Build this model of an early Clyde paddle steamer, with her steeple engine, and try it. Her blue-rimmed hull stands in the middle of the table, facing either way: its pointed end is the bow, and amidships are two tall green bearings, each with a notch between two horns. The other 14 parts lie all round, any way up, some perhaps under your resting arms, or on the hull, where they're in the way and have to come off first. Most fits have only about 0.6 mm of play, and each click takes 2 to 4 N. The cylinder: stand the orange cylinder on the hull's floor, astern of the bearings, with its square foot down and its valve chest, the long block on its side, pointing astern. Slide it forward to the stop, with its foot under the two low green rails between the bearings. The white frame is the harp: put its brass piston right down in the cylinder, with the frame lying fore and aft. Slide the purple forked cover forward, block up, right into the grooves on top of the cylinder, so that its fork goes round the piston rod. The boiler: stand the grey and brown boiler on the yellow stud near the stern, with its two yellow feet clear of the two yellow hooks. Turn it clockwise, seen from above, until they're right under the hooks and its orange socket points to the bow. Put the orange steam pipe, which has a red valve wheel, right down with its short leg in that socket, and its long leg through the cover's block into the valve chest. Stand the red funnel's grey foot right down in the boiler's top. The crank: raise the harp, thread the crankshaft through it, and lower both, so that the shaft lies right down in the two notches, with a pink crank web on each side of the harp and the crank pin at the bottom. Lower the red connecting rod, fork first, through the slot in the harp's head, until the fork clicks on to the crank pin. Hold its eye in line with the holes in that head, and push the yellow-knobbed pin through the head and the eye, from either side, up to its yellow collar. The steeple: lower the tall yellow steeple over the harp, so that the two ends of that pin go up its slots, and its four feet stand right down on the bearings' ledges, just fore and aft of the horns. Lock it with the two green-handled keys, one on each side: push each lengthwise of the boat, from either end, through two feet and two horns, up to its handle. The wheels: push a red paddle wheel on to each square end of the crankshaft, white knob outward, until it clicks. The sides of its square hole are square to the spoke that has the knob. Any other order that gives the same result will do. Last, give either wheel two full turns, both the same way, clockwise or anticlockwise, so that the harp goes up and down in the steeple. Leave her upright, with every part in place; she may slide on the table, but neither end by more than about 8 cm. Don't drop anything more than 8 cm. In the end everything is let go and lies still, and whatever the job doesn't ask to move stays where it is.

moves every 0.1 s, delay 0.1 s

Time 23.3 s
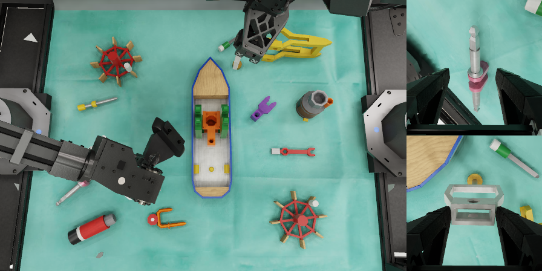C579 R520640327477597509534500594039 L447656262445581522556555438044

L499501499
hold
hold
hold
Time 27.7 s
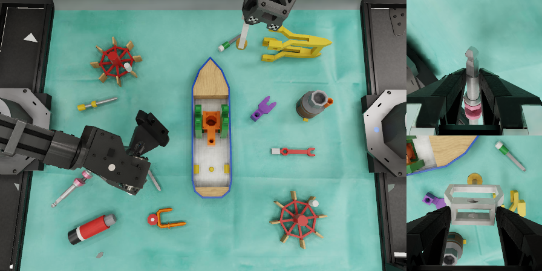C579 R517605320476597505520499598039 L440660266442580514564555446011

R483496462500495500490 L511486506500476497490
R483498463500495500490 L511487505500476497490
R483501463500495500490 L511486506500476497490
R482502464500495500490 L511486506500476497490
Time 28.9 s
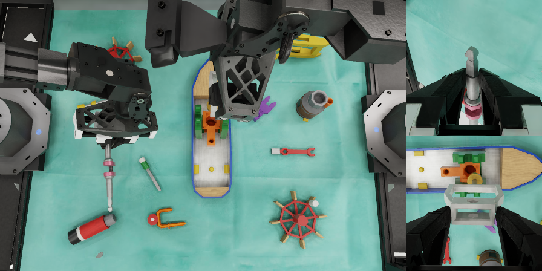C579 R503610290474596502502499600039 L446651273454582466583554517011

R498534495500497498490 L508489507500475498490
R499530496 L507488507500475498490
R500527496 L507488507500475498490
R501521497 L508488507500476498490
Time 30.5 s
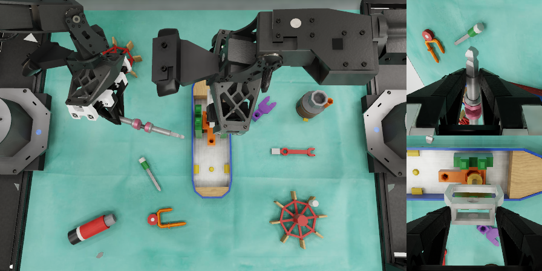C579 R503623288475597501500499600039 L455639284514584447516551585011

L511491507499480498490
L509493504499488499490
L509495502500493499490
L510496501500496499490
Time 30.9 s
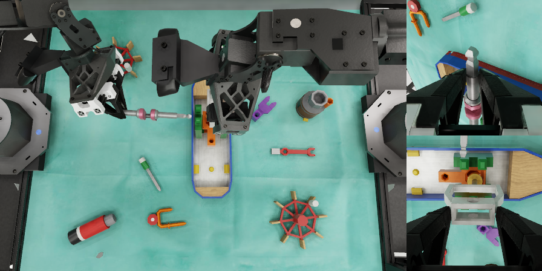C579 R503623288475597501500499600039 L457638286523584450502551586011

L513495501500497498490
L513495501499497498490
L514496500
L514496499
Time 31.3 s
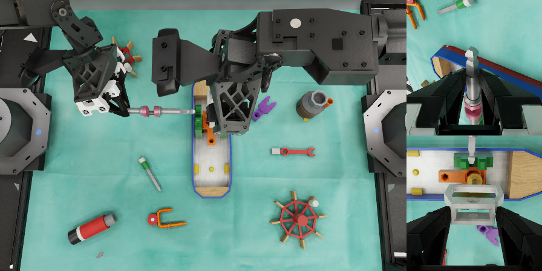C579 R503623288475597501500499600039 L459638287525584451499551586011

L511495499
L509495498
L507496498
L507496498
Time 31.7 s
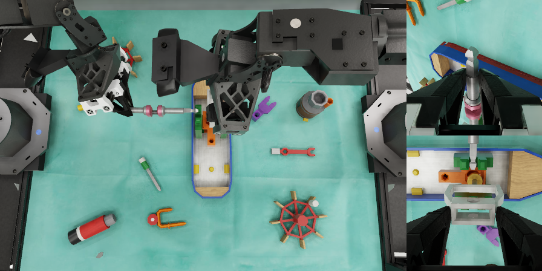C579 R503623288475597501500499600039 L460638287525584451499551586011

L507496499
L507496499
L505497499
L503498499
hold
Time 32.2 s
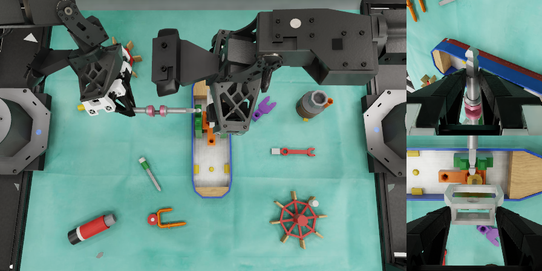C579 R503623288475597501500499600039 L462637286526583451499551586011

hold
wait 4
R499500499
R499502499
R499504499
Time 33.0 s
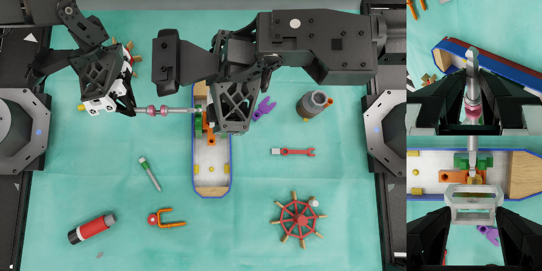C579 R503623288475597501500499600039 L462636286526583451499551586011

R499506499499500499490
R500508499
R500509499499500497490
R500510501 L502500500
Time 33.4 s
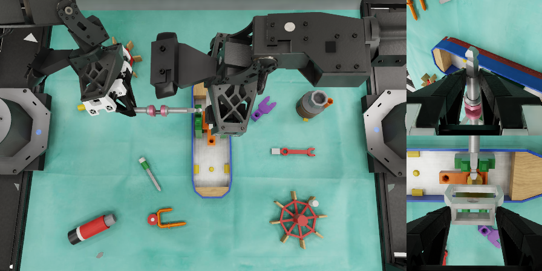C579 R502626288477597500500500600039 L462636286526583451499551586011

R500510500 L504500500
R500508501 L512500500
R501509502499500501490 L519500500500499500490
R502507502499500502490 L528500500
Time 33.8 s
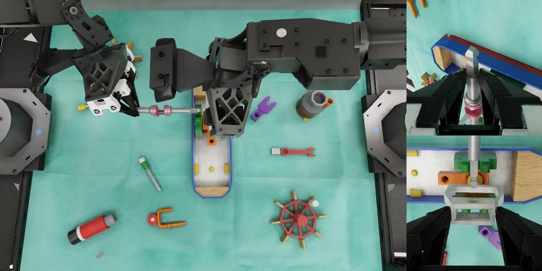C579 R502629288477597500499500600039 L466636286526583450499552586011

R503505502499500503490 L534500501
R502500502 L536499501
R502496502 L535499501
R501493502 L533499501
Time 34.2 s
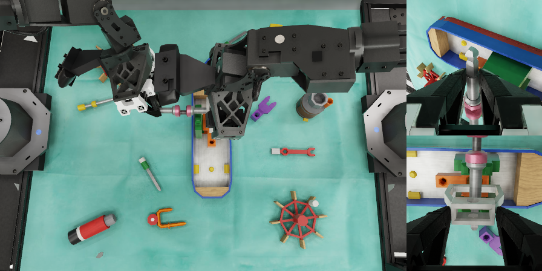C579 R503632288477597499499501600039 L478637286526583450498552586011

R502493502 L528499501
R501493502 L521499501
R501494502 L516501500
R500497502 L513503501
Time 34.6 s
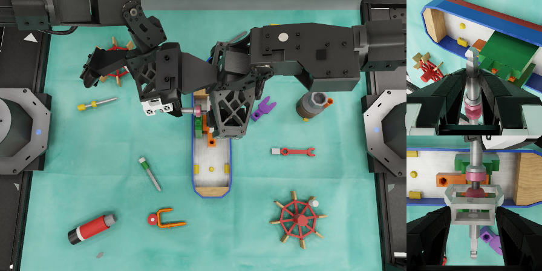C579 R503631288475597499499501600039 L486637286526583450498552586011

R501498501 L510503501
L507504501
L504505502
L502505501
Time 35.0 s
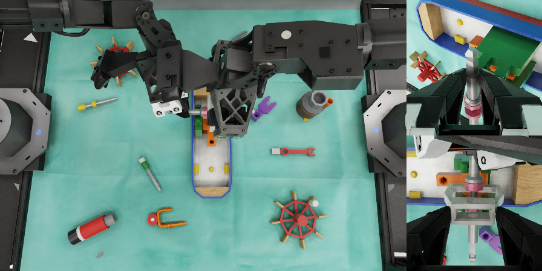C579 R503630288475597499499501600039 L489640286526583450498552586011

L501505500
L500504500
L499505500
L498503500
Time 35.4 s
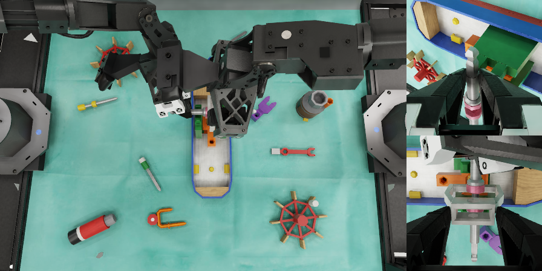C579 R503630288475597499499501600039 L490641286527583451498552586011

L497502500
L496501500
L496501500
L496501500
L498499500
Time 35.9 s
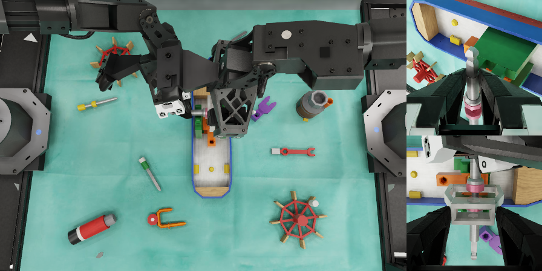C579 R503630288475597499499501600039 L490642286526583451498552586011

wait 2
L500498500
L500498501
L500498500
L500498500
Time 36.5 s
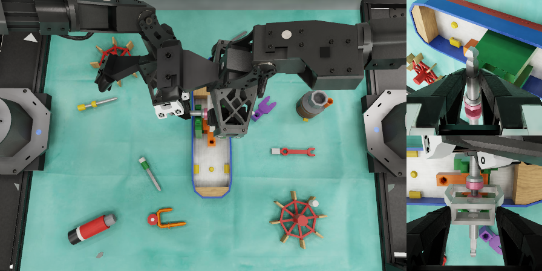C579 R503630288475597499499501600039 L489642286526583451498552586011

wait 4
R499502500 L500500500
R499503500 L501501501
R499507501 L501502501
R500511500 L501504501
R500514500 L501508501
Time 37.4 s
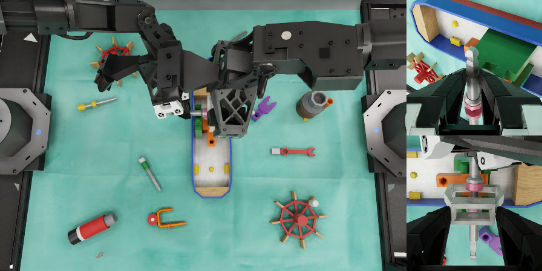C579 R503631288474597499499501600039 L489642286527583451499551586011

R500516501 L500512500500500502490
R500517500 L498516500499500503490
R499516500 L498517500499500504490
R499515501 L498515500499500503490
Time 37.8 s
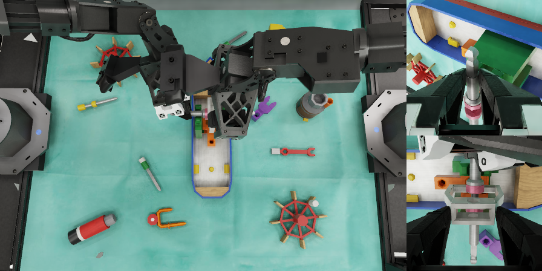C579 R503634288474596499499501600039 L489644286527583451499551586011

R500513501 L499514500
R500511500 L499514500499500500490
R500510501 L499516499
R500509501 L500514499500499500490
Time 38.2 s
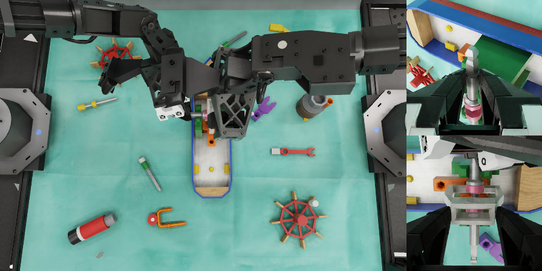C579 R503636288473596499499501600039 L489647286527583450499552586011

R500509500 L500512500
R500508500 L500509500
R500508500 L500508500
R501506501 L499508500
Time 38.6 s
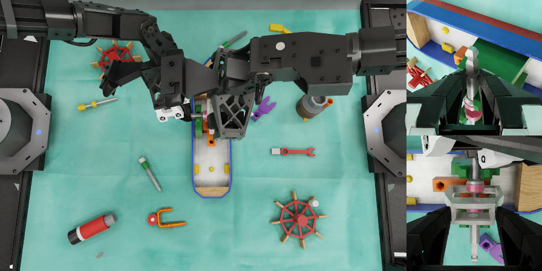C579 R503637288474597499499501600039 L489648286528582451500551586011

R500504500 L500507500
L500507500
L500506500
L500505500
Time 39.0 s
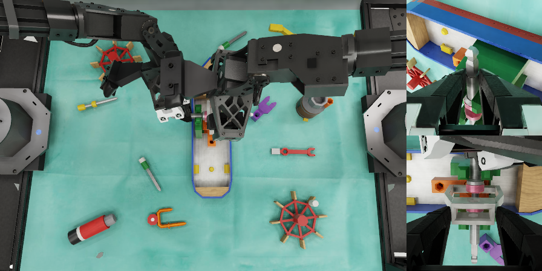C579 R503638288475597499499501600039 L489649286528583451499551586011

L500502501
hold
hold
hold
R500500500500500500514 L500500500500500500514
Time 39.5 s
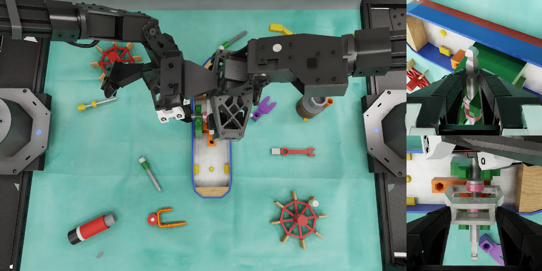C579 R503638288475597499499501600039 L489650286527583451499552586011

R500499500500500500510 L499500500500500500512
R500499500500500500506 L499500500500500500509
hold
R501495499 L499496502
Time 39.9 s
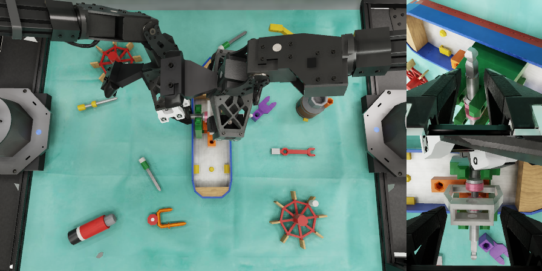C579 R503638288475597499499501600048 L489650286527583451499552586021

R502491499 L497492504
R506481500 L492484510
R509471501500498502500 L488476516
R516469503500495503500 L479479518501499501523
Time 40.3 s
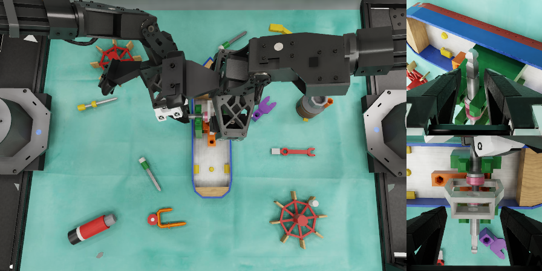C579 R506636288477597498498501600048 L487647288526583450499552585021

R521472506500493503500 L473485516502498503523
R529482507500489502500 L465496512503497505512
R532491508500486501500 L461503509503497505500
R532496508500483501500 L459506509503497505500
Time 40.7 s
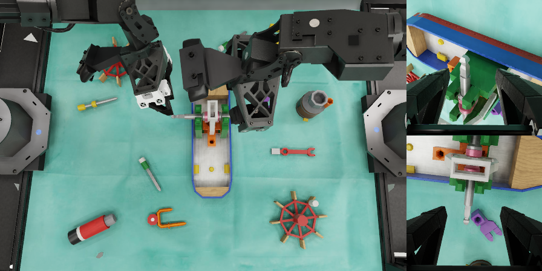C579 R514629290476597495483501599048 L476645292523585453494550587044

R531498506500482501500 L459508509503496506500
R527506505500482501500 L459508509503496506500
R523513503500484501500 L459508508503496506500
R517523502500486501500 L459509508502497506500
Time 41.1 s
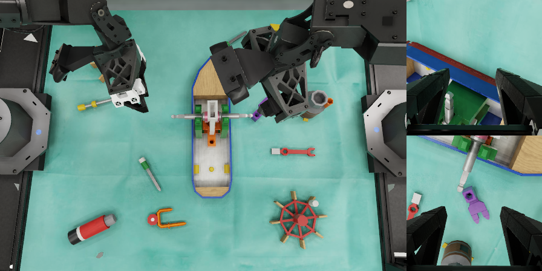C579 R524632293478597490460500592048 L462648295518588457486546588044

R513529501499487501500 L459510509502497506500
R511534501499488501500 L458510508503497507500
R510537502499488500500 L458510507503497507500
R510539501500489499500 L458510507503497506500
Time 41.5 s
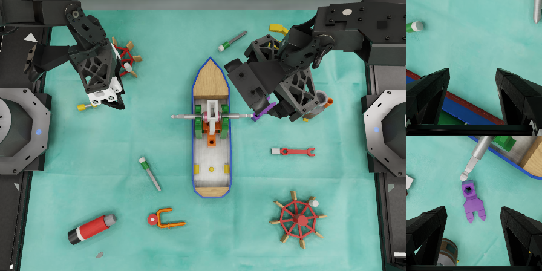C579 R528642294478597486444499583048 L449651297513591460479542588044

R510540501500489499500 L458511508502497507500
R509535500499490499500 L459511507502497507500
R509530500499492499500 L464510506502498506500
R507523500499494499500 L471508504501499504500
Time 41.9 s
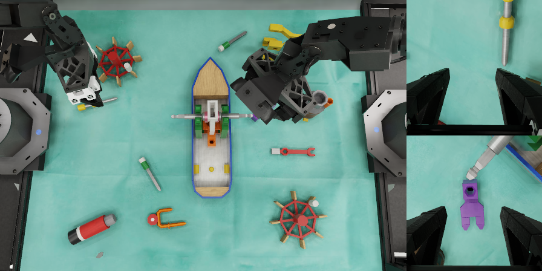C579 R530653294480597484434499575048 L437654300509592463473538588044

R506516499499497499500 L476507503501499504500
R504511499 L479506502501499504500
R504509498499499499500 L482506502501500503500
R503507498 L484505502
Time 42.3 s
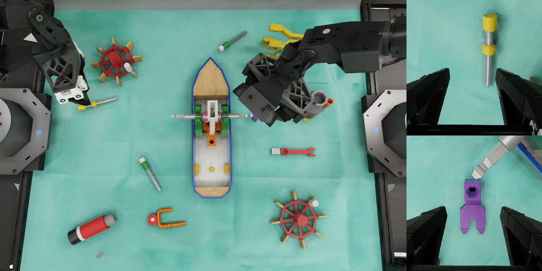C579 R532657294481597483430499571048 L430656301506593465470536588044

R503506498 L486505501500500503500
R504506499 L488504501
R503504499 L489504500
R503504498 L488504500500500502500
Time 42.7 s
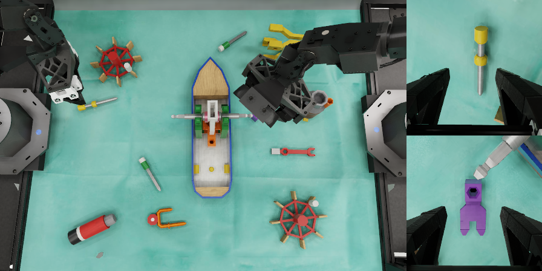C579 R532658295481597483429499571048 L427657302505594465468534588044

R503504498 L488504500
R503504498 L491503500
R502502498 L494503500
L496502499
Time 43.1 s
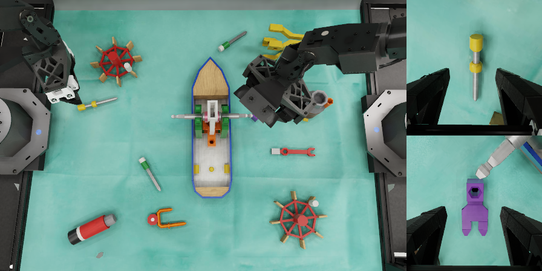C579 R532659294482597482430500571048 L424657302504594466467534588044

L496502499
L496502499
L496502499
L496502499
L497501499
hold
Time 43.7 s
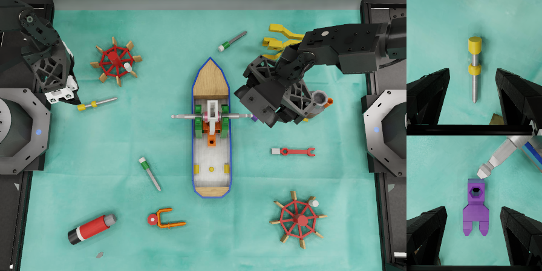C579 R532659294482597482430500571048 L424657302504594466468534588044

hold
hold
hold
R499503500 L500501499502500501488
R498505500 L500502498504500502488
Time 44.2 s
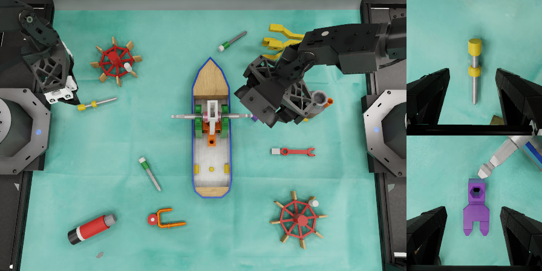C579 R533659294482597482430500571048 L423658302503594466467533588039

R497511499 L500504496509501503493
R496516499 L500506493513503503500
R496519497 L501512493512503502500
R496517496 L500516493508503501500
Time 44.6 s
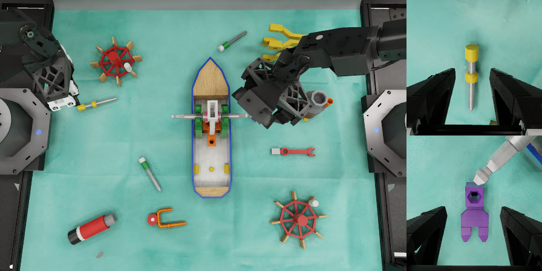C579 R532663294482597482430500572048 L423660301499597475467523591032

R496514496 L500516495505502501500
R497508497 L500510497
R498506497 L501508498
R499505497 L500509498
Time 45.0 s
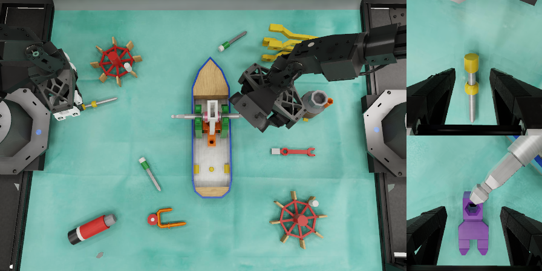C579 R531667294482597482431500572048 L423664299498598481468517593032

R499506497 L500509497
R498506498 L501509497
R498506498 L501509496
R499503498 L500506497
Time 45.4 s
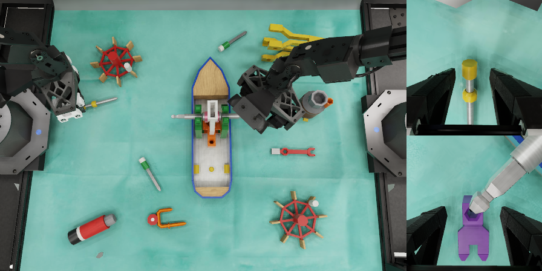C579 R530670293482597482431501572048 L423668299498598481468517593032

R499503498 L500504497
R499503498 L501504498
R499503498 L501503498
R500501498 L501502498
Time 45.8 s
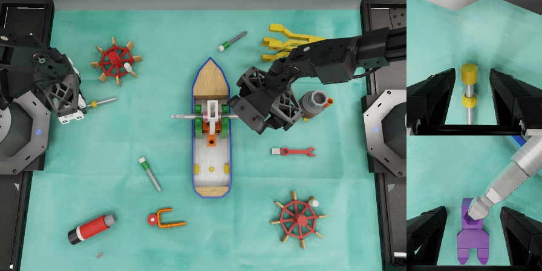C579 R530670293482597482431500572048 L423669299498598481467517593032

R499501498 L500501498
R499500498 L500501498
L501500498
L501500498
L501500498
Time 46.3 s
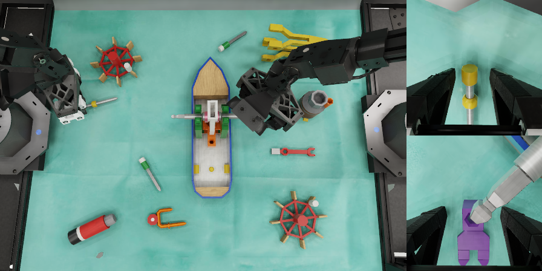C579 R530671293482597482430500572048 L423669298498598481468517593032

hold
hold
hold
hold
R500500500500499500460 L499500500500499500468
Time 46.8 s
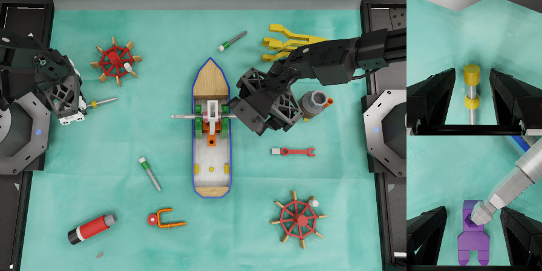C579 R530671293482597482430500571048 L423669298498598481469517593032

R500500500500499500460 L500500500500500500468
R501500500500500500474 L500500500500500500483
R500500500500501500491 L500500500500500500488
R500500500500500500491 L500500500500500500488
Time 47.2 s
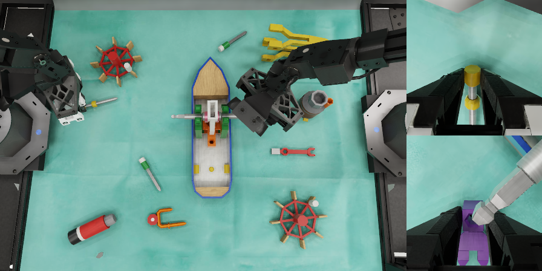C579 R530671293482597482429500571017 L423669298498598481468517593014

R500499500500500500491 L501500501500500499488
L501496501
L500491500
R500495500 L502484499
R500491500 L505478500
R500476500 L512478500499501499490
